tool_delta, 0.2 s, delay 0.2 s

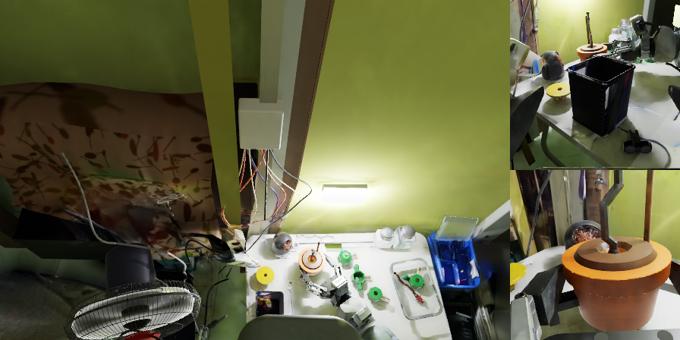R 177 1242 388, -54 11 83, 84 -2 55, 82. L -38 1172 174, 75 9 65, 65 0 -76, 101. Camera 1300, 0 87 49, 100 0 0

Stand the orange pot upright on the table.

R494500502500500501459 L500500500500500500501
